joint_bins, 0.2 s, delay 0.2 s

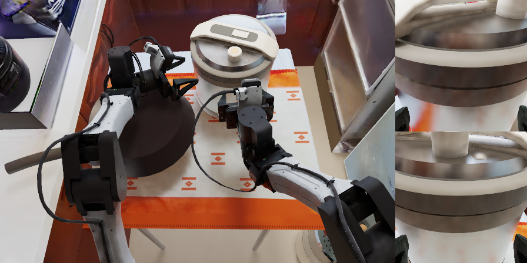R joints 30 101 53 36 24 3, 471 -40 203, 98 9 -18, 10 -99 2, 89. L joints 3 126 94 7 65 21, 554 107 203, 43 -89 -18, -90 -44 3, 88. Camera -1 19 852, 49 7 -87, 2 -100 -7

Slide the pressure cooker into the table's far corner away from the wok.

128 128 128 128 128 128 229 128 128 128 128 128 128 228
